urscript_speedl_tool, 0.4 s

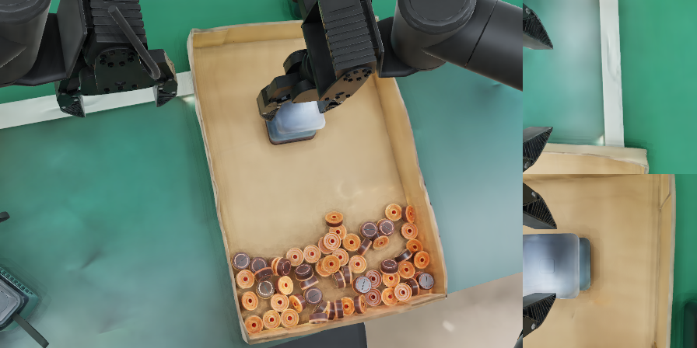R 203 794 291, 0 100 0, 98 0 21, 74. L -46 716 254, 0 100 0, 98 0 21, 88. Camera 859, 18 96 23, 98 -18 0

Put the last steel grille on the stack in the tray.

speedl(in_tool([0.000, -0.001, 0.039, 0.01, 0.00, -0.01]), a=5) # right
rq_move(108) # right
speedl(in_tool([0.000, -0.001, 0.000, 0.00, 0.00, 0.00]), a=5) # left
rq_move(46) # left
